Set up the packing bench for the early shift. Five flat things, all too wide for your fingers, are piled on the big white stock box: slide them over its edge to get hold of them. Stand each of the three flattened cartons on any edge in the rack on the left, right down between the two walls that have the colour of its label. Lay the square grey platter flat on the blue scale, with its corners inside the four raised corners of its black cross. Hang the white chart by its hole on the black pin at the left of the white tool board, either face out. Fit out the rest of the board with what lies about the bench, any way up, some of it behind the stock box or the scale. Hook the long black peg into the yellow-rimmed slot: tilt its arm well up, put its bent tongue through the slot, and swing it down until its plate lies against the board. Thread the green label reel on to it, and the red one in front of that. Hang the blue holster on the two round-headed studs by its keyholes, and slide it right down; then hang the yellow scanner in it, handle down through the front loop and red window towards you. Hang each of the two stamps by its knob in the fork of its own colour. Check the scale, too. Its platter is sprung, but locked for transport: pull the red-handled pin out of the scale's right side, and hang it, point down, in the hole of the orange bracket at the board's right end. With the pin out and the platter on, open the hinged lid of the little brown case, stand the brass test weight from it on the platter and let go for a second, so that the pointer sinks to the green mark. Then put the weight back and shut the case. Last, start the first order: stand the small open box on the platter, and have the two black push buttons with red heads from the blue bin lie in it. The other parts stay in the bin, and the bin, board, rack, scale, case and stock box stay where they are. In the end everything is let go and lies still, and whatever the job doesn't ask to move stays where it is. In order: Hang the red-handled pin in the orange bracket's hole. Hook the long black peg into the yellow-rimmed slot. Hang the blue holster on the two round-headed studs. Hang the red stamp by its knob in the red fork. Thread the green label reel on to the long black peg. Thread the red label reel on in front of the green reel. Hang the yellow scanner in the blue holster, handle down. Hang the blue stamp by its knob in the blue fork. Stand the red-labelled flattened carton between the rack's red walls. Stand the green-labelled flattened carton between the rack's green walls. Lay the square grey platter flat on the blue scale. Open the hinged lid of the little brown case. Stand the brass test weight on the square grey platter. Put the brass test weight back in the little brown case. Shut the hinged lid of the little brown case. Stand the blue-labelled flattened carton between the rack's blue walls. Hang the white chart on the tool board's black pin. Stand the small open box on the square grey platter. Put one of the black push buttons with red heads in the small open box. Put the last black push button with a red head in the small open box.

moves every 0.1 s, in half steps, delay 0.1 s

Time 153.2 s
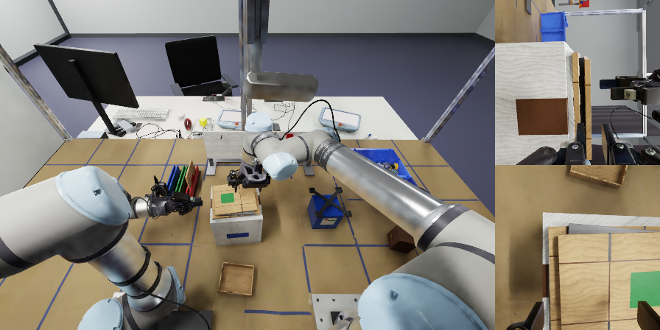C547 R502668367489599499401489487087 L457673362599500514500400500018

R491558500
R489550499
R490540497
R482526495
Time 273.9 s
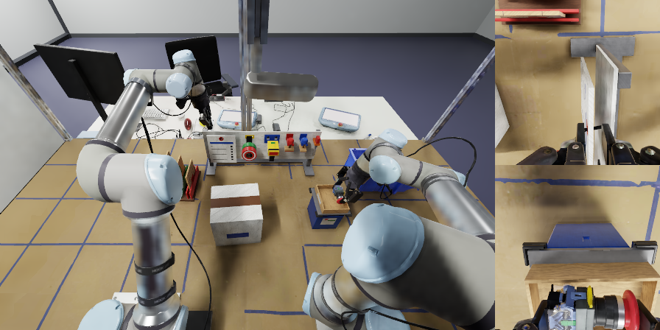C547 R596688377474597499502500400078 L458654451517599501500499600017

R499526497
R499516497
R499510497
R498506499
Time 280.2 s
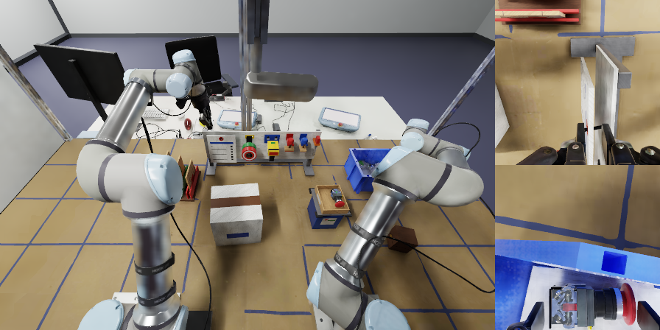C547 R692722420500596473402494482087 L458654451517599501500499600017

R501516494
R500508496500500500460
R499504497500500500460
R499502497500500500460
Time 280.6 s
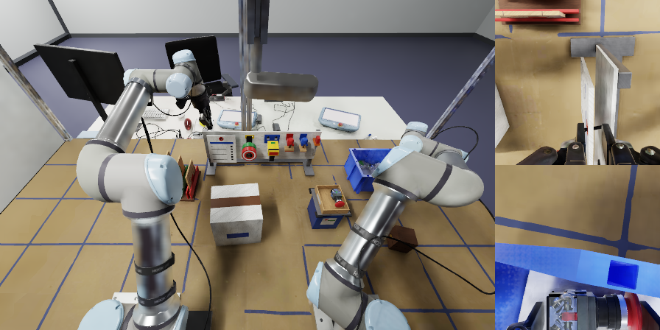C547 R692724419500596473402495482087 L458654451517599501500499600017

hold
R500500500500500500460
R500500500500500500460
R500498500500500500460
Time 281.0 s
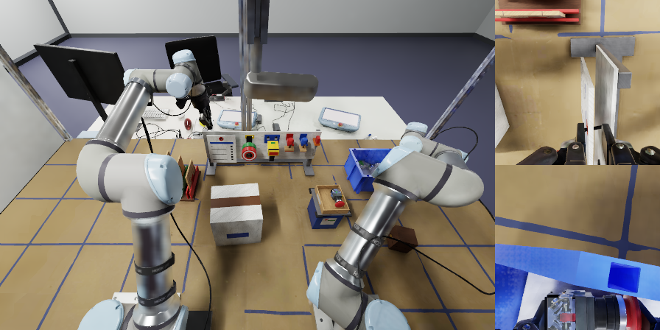C547 R692725419500596473402495482078 L458654451517599501500499600017

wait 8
R498478504
R495456509
R491422513
R487398518
R471378521
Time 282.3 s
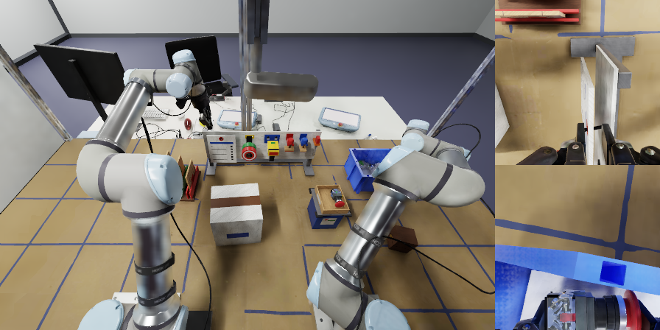C547 R692720419500596473402494482078 L458654451517599501500499600017

R460368522501498503490
R427368515501492503490
R399370509503488504490
R364380490503478504490
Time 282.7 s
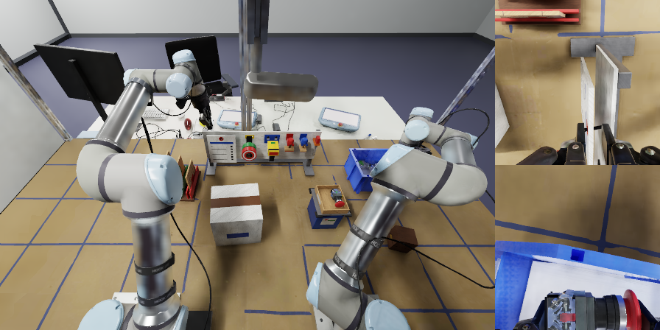C547 R687705422499596473402494481078 L458654451517599501500499600017

R336390473504470506490
R316408447504458506490
R305422428504450506490
R302436413504440504490
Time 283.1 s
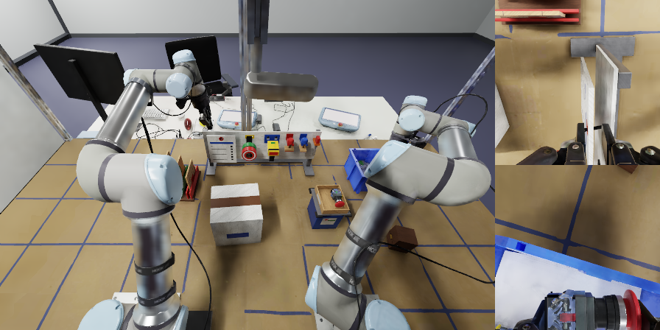C547 R669691419501597474405492470078 L458654451517599501500499600017

R301446402506432505490
R302452395507426504490
R302456391507420504490
R302460391508416502490
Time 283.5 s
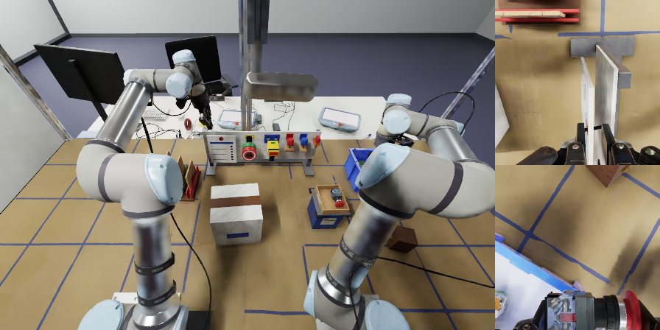C547 R645683409505597477417492445078 L458654451517599501500499600017

R300462390508412502490
R300470390507408499490
R300476390508404497490
R302492391508402493490
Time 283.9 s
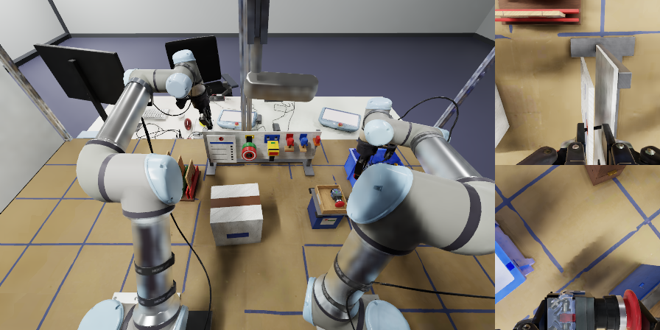C547 R624679397511598483438493422078 L458654451517599501500499600017

R304506392508400488490
R328522402506410488490
R351534413505420485490
R389552432504440488490
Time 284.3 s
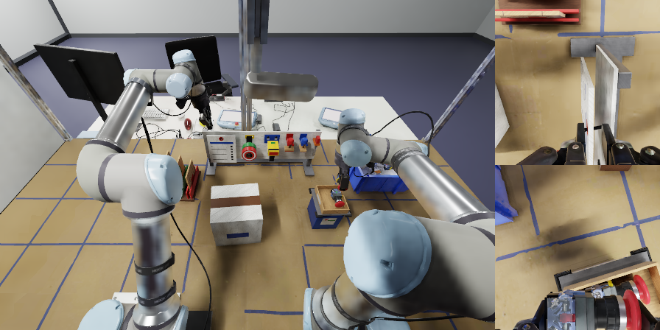C547 R598678384520598494479498402078 L458654451517599501500499600017

R418568450503456490490
R449572468501472494490
R470570480502484496490
R485562490501492498490
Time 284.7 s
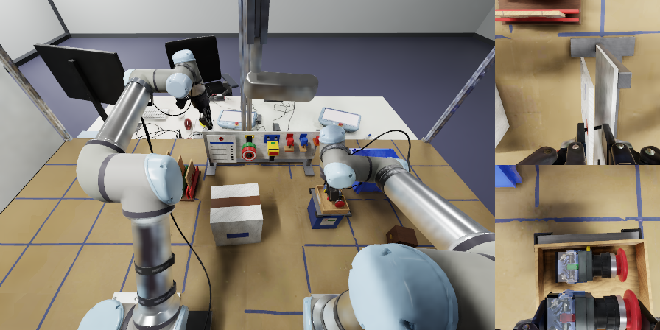C547 R587685377525597500499500400078 L458654451517599501500499600017

R492554494
R496538496
R497526496
R498516499
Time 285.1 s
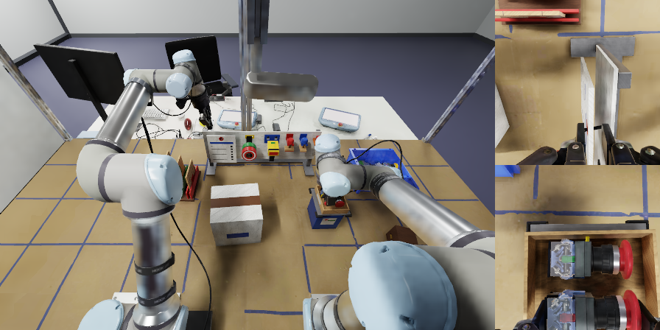C547 R586691376526597501502501400078 L458654451517599501500499600017

R498510499
R498506499
R498506499
R498504499
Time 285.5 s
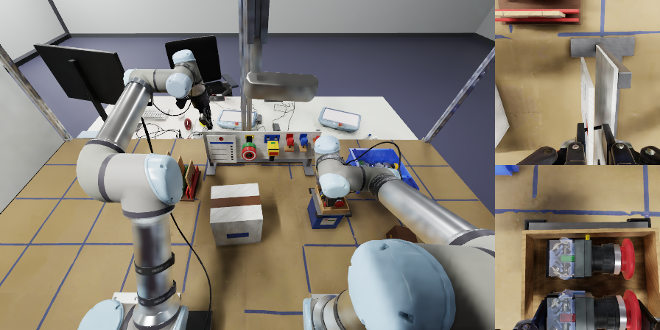C547 R586692376526597501502501400078 L458654451517599501500499600017

hold
hold
hold
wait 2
R500498500500500500514
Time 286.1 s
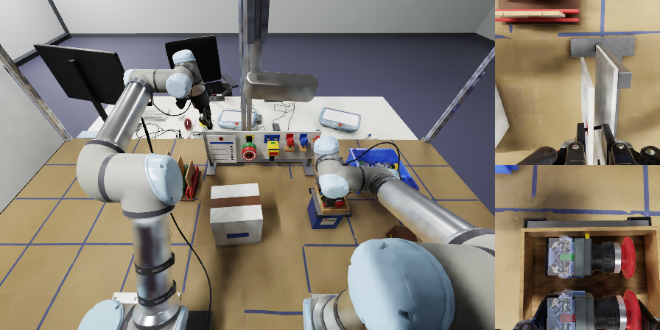C547 R585693376526597501502500400078 L458654451517599501500499600017

R500498500500500500510
R500498500500500500510
R500498500500500500510
R502498501500500500509
